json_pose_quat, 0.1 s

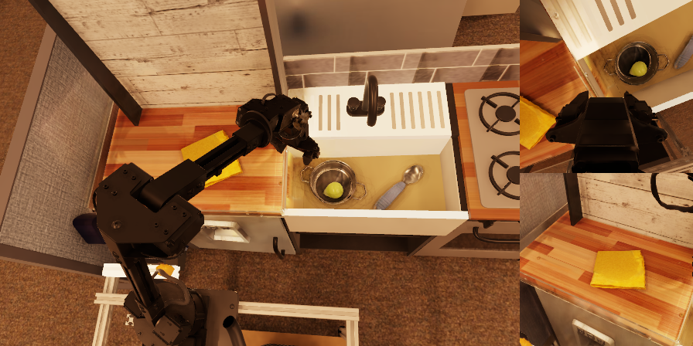R 301 -187 62, 3 -2 -100, -43 -90 0, 45. Camera 8 -249 700, 36 18 -92, 8 -98 -16
{"arm": {"position": [0.301, -0.187, 0.062], "rotation": [0.004, 0.975, -0.220, 0.018], "gripper": 0.045}}

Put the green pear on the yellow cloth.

{"arm": {"position": [0.287, -0.239, 0.022], "rotation": [-0.001, 0.995, -0.099, 0.008], "gripper": 0.046}}
